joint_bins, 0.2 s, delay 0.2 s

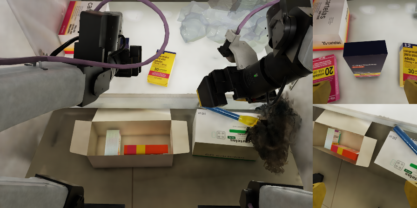R joints -5 68 50 -58 -26 -19, 229 -126 280, 24 42 -88, 34 -88 -33, 88. L joints -16 73 33 5 -14 -7, 358 116 278, 83 0 -56, -2 -100 -3, 82. Camera -89 3 711, 57 2 -82, 2 -100 -1

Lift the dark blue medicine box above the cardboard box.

128 128 128 128 128 128 240 128 128 128 128 129 129 222
